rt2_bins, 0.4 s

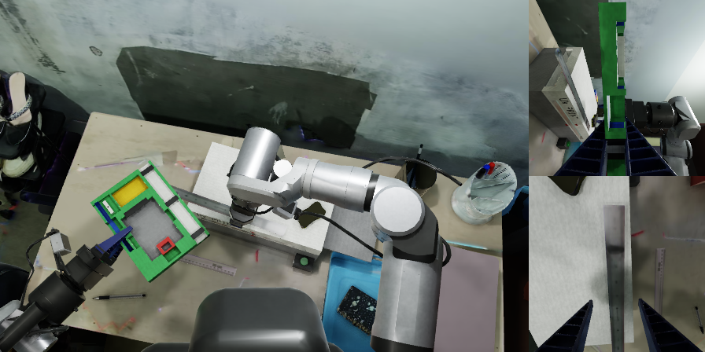R 391 -1 190, 0 0 -100, -93 37 0, 55. L 331 252 250, 75 -66 0, 0 0 100, 18. Camera 76 -23 1221, 36 -2 -93, -2 -100 2

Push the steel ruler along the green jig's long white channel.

0 127 126 106 127 129 128 132 128 128 128 128 128 128 255
